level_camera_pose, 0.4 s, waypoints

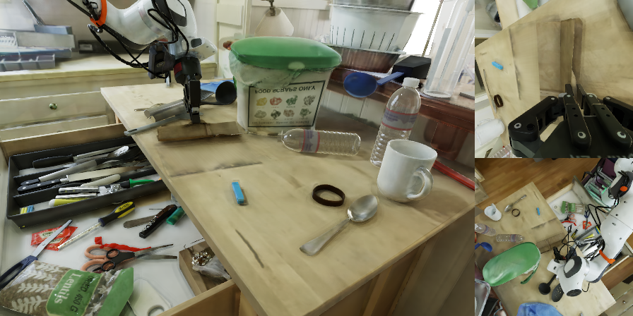R -94 279 733, 22 77 -60, -26 64 72, 9. Camera 312, 3 47 88, 100 -6 0
R476570433522577440474564572009

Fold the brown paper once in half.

R476568434521576439475564572000
